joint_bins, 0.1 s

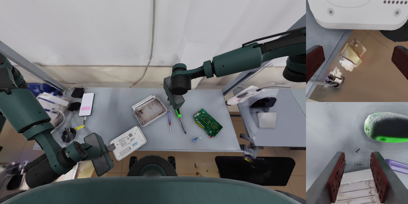R joints 14 95 144 75 89 -56 -26, 564 -108 53, 1 -4 -100, -94 -34 1, 26. L joints -26 85 33 -144 -72 70 -84, 282 223 53, -6 11 -99, -83 -55 -1, 70. Base. Head 0 66. Camera 305 -1 626, 41 0 -91, 0 -100 0

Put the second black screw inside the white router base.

125 129 128 126 126 130 129 78 128 128 128 128 128 128 128 207 128 128 128 128 128
